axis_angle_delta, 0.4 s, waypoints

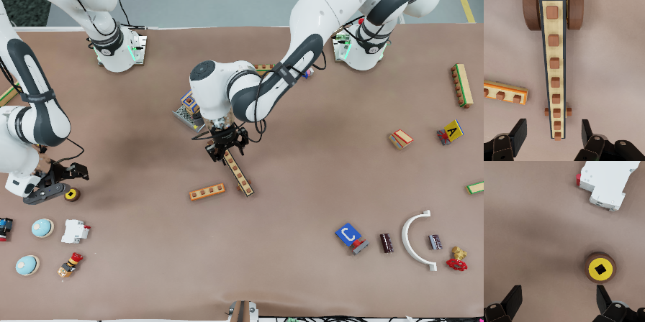R 587 -559 90, -3 7 -100, 36 -93 -8, 86. L 511 -14 131, 28 18 -94, -51 86 1, 66. Camera 861 37 1038, -35 -2 -94, -1 100 -2

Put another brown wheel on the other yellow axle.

right position: 2.1 -4.0 -1.9; rotation: -0.36 -0.09 -0.93 8.9; gripper: 8.6
left position: 1.0 0.4 -2.3; rotation: 0.45 -0.89 0.00 6.1; gripper: 6.5
